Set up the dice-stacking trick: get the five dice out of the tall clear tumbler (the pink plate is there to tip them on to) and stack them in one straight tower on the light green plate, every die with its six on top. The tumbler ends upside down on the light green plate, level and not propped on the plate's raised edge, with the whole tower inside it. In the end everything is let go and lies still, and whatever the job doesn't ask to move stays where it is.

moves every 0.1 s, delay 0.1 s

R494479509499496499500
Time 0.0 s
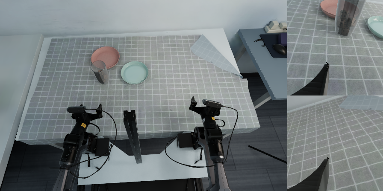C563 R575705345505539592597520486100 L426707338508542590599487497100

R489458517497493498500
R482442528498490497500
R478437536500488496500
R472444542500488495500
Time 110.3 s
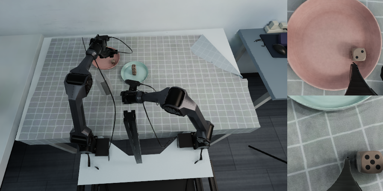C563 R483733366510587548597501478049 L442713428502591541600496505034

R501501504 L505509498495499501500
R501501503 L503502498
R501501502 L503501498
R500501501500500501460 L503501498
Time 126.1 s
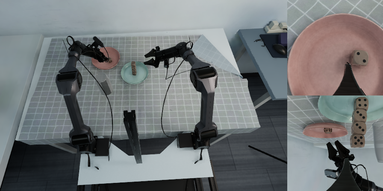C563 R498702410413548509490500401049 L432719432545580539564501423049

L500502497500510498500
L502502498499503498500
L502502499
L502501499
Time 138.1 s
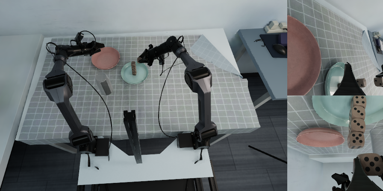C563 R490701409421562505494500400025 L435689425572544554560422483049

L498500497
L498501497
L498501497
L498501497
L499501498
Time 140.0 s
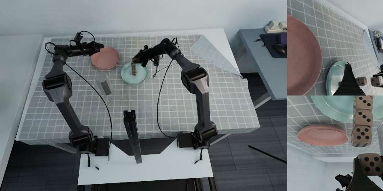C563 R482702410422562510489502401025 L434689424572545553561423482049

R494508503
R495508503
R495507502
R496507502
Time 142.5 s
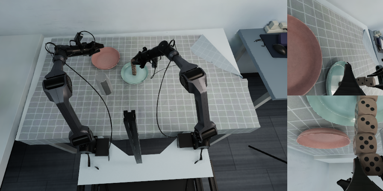C563 R480705411422561511487501401026 L434689424572545553561423482049

hold
hold
R501500499500500500534
R500500499500500500534
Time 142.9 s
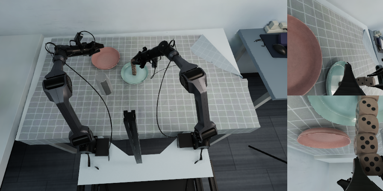C563 R480706411422561511487501401032 L434689424572545553561423482049

R500499499500500500522
hold
hold
hold
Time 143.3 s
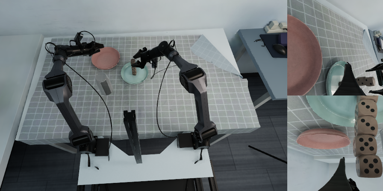C563 R480706410422561511487501401059 L434689424572545553561423482049

hold
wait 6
R498513500499500499500
R495525500
R495524500499500498500
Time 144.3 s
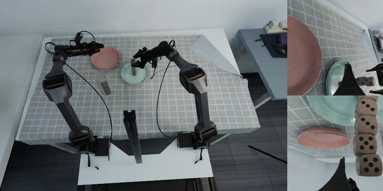C563 R480706410422561511487501401059 L434689424572545553561423482049

R495529500
R495530500499499498500
R496529500
R496527500499499498500
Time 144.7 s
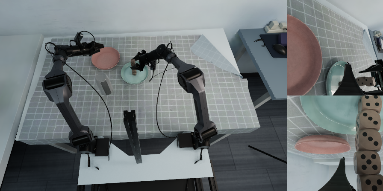C563 R478713410422562511487501401059 L434689424572545553561423482049

R498521500
R498517500
R499516500
R499516500499499499500
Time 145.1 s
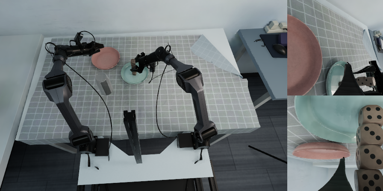C563 R477717410423563511487501401059 L434689424572545553561423482049

R499518500
R499518500
R498516500499499498500
R499512501
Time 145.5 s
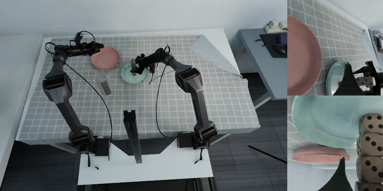C563 R477721410423563510488501401059 L434689424572545553561423482049

R499509501
R500506502
R500505502
R500505502
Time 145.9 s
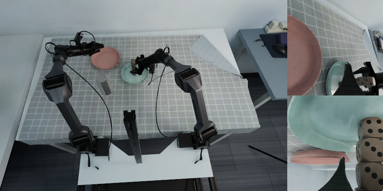C563 R476722410423564509488500401059 L434689424572545553561423482049

R501505501
R501504500
hold
hold
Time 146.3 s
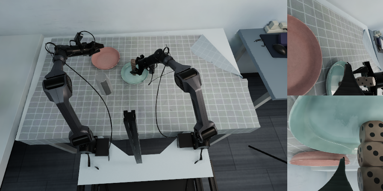C563 R476723410424564509488500401059 L434689424572545553561423482049

hold
hold
R500500500500500500480
R500500500500500500480
R500500500500500500490
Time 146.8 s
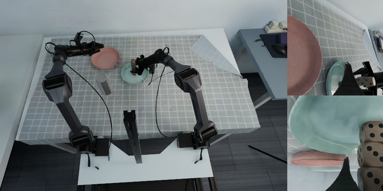C563 R476723410424564509488500401045 L434689424572545553561423482049

hold
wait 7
R500500500500500500492
R500500500500500500492
hold
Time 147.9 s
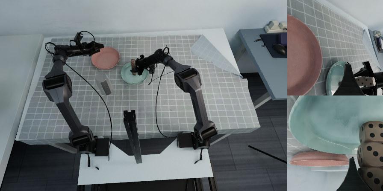C563 R476723410424564509488500401035 L434689424572545553561423482049

hold
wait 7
R500500500500500500493
R500500500500500500493
hold
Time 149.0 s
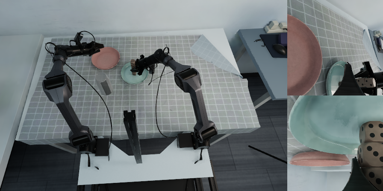C563 R476723410424564509488500401028 L434689424572545553561423482049

hold
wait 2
R500500500500500500495
R500500500500500500495
hold
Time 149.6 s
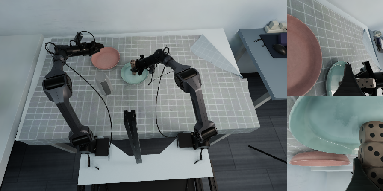C563 R476723410424564509488500401026 L434689424572545553561423482049

R500500500500500500506
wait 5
R500499500
R500498500
R500497499
R500497499
R500497498
R500497498
R500497497
R500498496
R500498496
R500499496
R501499496
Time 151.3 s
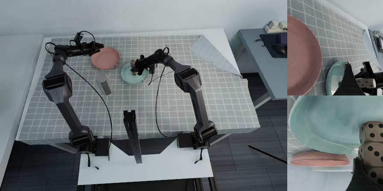C563 R476723410424565510488501401026 L434689424572545553561423482049

R501500496
R500500497
R500500497
R500500497
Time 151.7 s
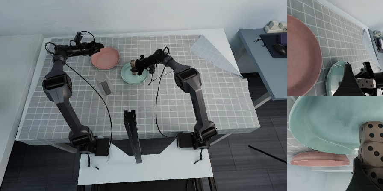C563 R476723410424565510488501401026 L434689424572545553561423482049

R500500497
R500500497500500501514
R500500498
R500499499500500500495
R499496501500500501487
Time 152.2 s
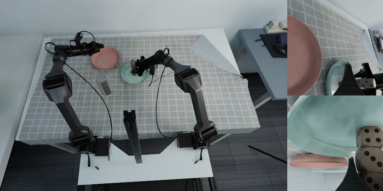C563 R477725409424565509488500401036 L434689424572545553561423482049

R499495502500501501493
R499495502
R499496502
R499496501
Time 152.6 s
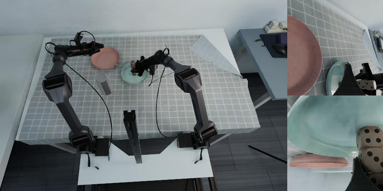C563 R477725409424565509488500401026 L434689424572545553561423482049

R499496501
R500497501
hold
hold
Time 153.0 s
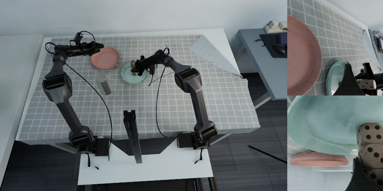C563 R477724409424564510488501401026 L434689424572545553561423482049

hold
R500500501500500500534
R500500500500500500534
R500501500500500500520
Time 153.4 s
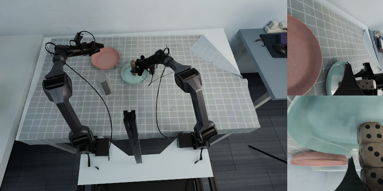C563 R477723409424564510488501401048 L434689424572545553561423482049

hold
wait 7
R506500499
R511500498
R524495495
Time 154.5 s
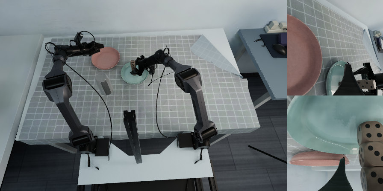C563 R477723409424564510488500401059 L434689424572545553561423482049

R536489495500499499500
R531489497
R529487495506493497500
R527488490511488494500
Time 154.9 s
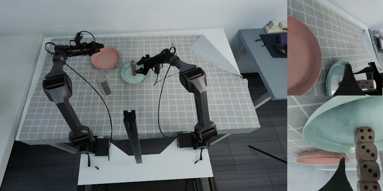C563 R485720409424564511487501401059 L434689424572545553561423482049

R527485486515484492500
R527483486516483491500
R524481485517482490500
R522481484517482490500
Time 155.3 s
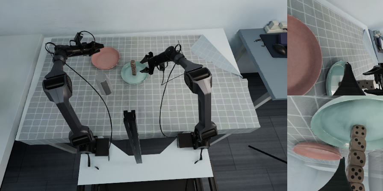C563 R493714406427567511501517402059 L434689424572545553561423482049

R519480483517482490500
R518480483517483490500
R512480480517483489500
R507480478517483489500
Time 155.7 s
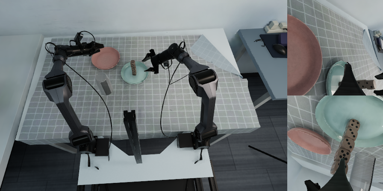C563 R498706402430571512520535409059 L434689424572545553561423482049

R500482477517482489500
R495483477517482490500
R491485477518483490500
R489486478518483490500
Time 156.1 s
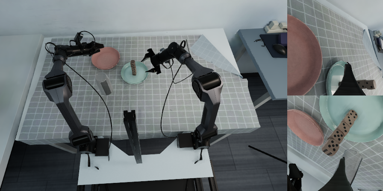C563 R497699395434574514539549422059 L434689424572545553561423482049

R487487479518483489500
R487487481519484489500
R486488481519484490500
R485489482519484490500
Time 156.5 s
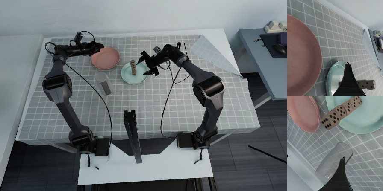C563 R492693388438577516556557441059 L434689424572545553561423482049

R484490483519484490500
R484490484520484490500
R483489485520484490500
R482489485520484490500
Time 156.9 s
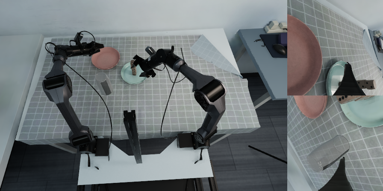C563 R486689381441578520570562463059 L434689424572545553561423482049

R482489485520485490500
R481487487521485491500
R479485488521484492500
R478484489521484492500
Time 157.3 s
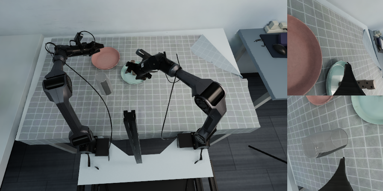C563 R479687374445580525580559488059 L434689424572545553561423482049

R477485489521484492500
R476487490522484492500
R475489491522484492500
R474491492522484492500
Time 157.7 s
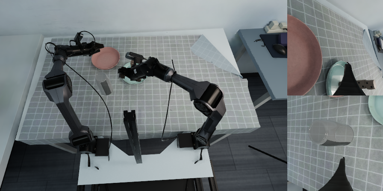C563 R472684368446578531584552514059 L434689424572545553561423482049

R472495493521484492540
R471499494521484491540
R470504497521484491526
R470506499521484491506
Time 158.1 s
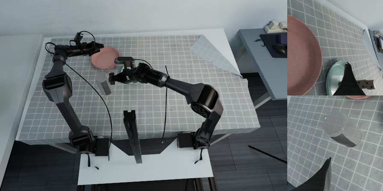C563 R463683364446576537583541538096 L434689424572545553561423482049

R470510503521484491500
R471513506521484492500
R475514509520485492500
R479514510518486493500
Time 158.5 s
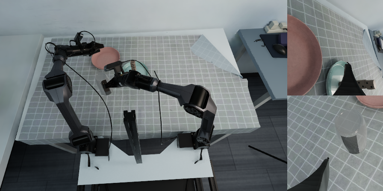C563 R455687363446573542578525558099 L434689424572545553561423482049

R482511510516488494500
R488506508511491496500
R490505507510493497500
R491504507509493497500
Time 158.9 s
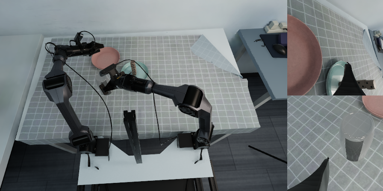C563 R450691365445570545572513568099 L434689424572545553561423482049

R491505507509493497500
R492507506509493497500
R492507507508494497500
R493508507508494497500
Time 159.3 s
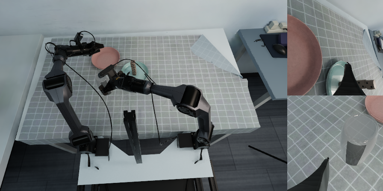C563 R448692366443568546568507573099 L434689424572545553561423482049

R494508505507495497500
R496506504506496498500
R498504503504497498500
R498505502503498498500
